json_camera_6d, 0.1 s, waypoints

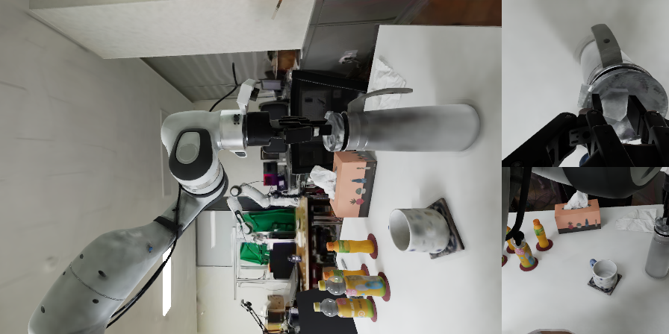R 155 -85 521, 100 -2 -8, -7 41 -91, 28. Camera 386, -100 2 7
{"arm": {"position": [0.155, -0.085, 0.521], "rotation": [-0.048, -0.910, -0.411, -0.067, 0.413, -0.908], "gripper": 0.028}}

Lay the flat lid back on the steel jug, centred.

{"arm": {"position": [0.157, -0.083, 0.522], "rotation": [-0.037, -0.913, -0.405, -0.060, 0.407, -0.912], "gripper": 0.000}}
